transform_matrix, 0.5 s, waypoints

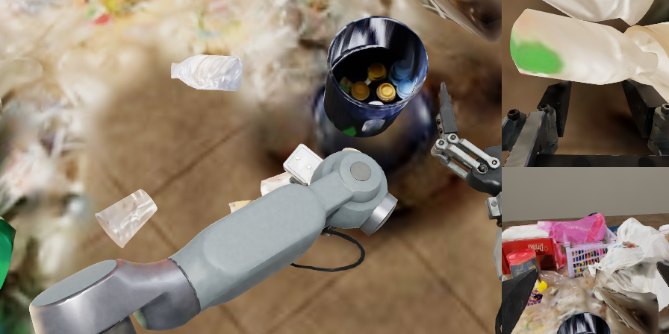R 398 -199 505, 99 5 -9, 5 -100 0, 101. L 374 -87 21, 13 -5 -99, 73 -67 13, 45. Camera 109 60 1192, 29 -1 -96, -5 -100 0
right matrix: 0.092 0.054 0.994 0.398 0.001 -0.999 0.054 -0.199 0.996 -0.004 -0.092 0.505; gripper: 0.101
left matrix: 0.671 0.730 0.126 0.374 0.740 -0.671 -0.051 -0.087 0.048 0.128 -0.991 0.021; gripper: 0.045

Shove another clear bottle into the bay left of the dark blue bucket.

right matrix: 0.093 0.055 0.994 0.397 0.003 -0.998 0.055 -0.199 0.996 -0.002 -0.093 0.505
left matrix: 0.740 0.641 0.203 0.459 0.655 -0.756 0.001 0.009 0.154 0.133 -0.979 0.027; gripper: 0.044
